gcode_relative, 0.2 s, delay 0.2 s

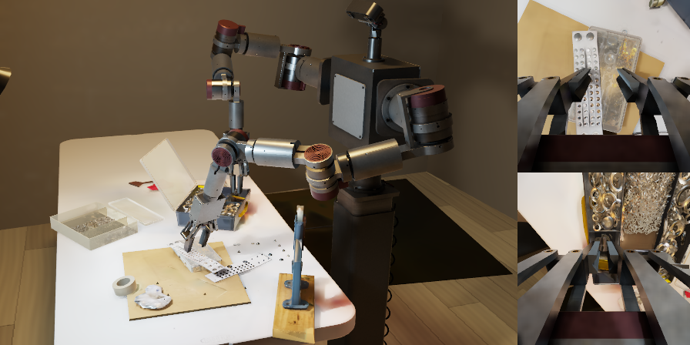R 340 -194 96, 1 0 -100, 84 -54 1, 11. L 560 83 47, 15 -39 -91, -94 -34 -1, 41. Camera 941 1676 870, -32 -88 -34, -94 34 0

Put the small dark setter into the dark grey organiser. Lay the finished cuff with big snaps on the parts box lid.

T1 G91 G1 X-1.1 Y-0.7 Z-17.5 A0.0 B0.0 C0.0 S0.0
T2 G91 G1 X-3.1 Y5.1 Z28.5 A0.2 B0.0 C0.0 S55.7
